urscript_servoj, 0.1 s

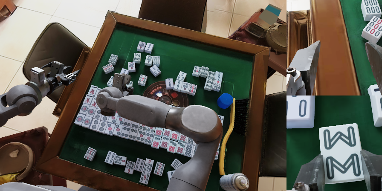R joints -150 -80 98 87 142 3 66, 583 66 7, 58 0 -81, 2 -100 1, 34. L joints -21 -8 66 -121 -96 18 -29, 549 301 131, 81 -14 -57, -17 -99 0, 44. Camera 148 -132 992, 38 10 -92, 26 -96 0
servoj([-2.6255, -1.4022, 1.7173, 1.5202, 2.4847, 0.0599, 1.1511]) # right
rq_move(156) # right
servoj([-0.3727, -0.1336, 1.1465, -2.1135, -1.6744, 0.3182, -0.5129]) # left
rq_move(129) # left

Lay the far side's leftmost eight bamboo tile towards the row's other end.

servoj([-2.5945, -1.3911, 1.7369, 1.5422, 2.5038, 0.0443, 1.1684]) # right
rq_move(190) # right
rq_move(126) # left
